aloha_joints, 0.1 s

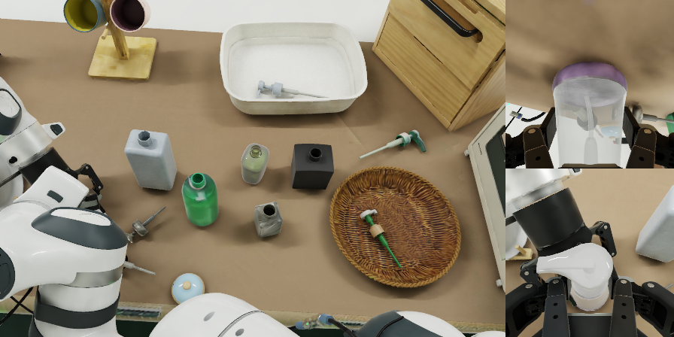R joints 103 37 -42 -88 -16 138 69, 341 327 147, 64 16 -75, 25 -97 1, 41. L joints -7 0 12 -138 -27 100 -26, 338 324 42, -47 -51 -72, 74 -67 0, 69. Camera -3 1 851, 52 -1 -86, 4 -100 4
[-0.115, 0.003, 0.205, -2.404, -0.464, 1.739, -0.455, 0.78, 1.802, 0.645, -0.734, -1.530, -0.276, 2.414, 1.207, 0.46]

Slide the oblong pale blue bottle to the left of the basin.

[-0.115, 0.003, 0.205, -2.404, -0.464, 1.739, -0.455, 0.34, 1.803, 0.664, -0.734, -1.503, -0.264, 2.368, 1.237, 0.00]
